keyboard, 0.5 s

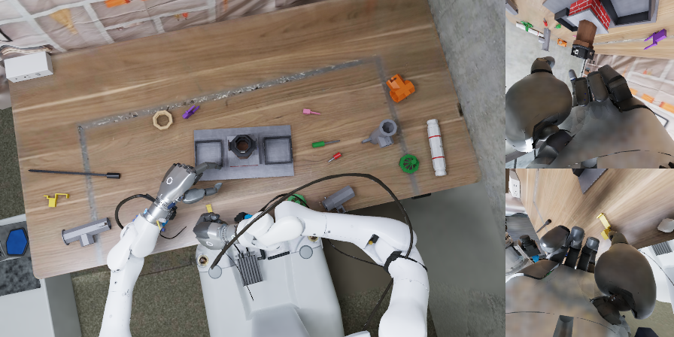R -126 1326 49, -15 82 55, 97 0 26, 29, tips -48 -140 239, -47 -179 238, -11 -127 172, 11 -127 167, 23 -134 139. L -100 1207 176, 75 61 25, -7 -30 95, 34, tips -73 142 220, -73 187 222, -32 148 127, -13 151 125, 2 166 111. Camera 1384, 0 99 16, 100 0 0

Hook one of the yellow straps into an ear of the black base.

R> a2 f17 w6 z2 L> z2
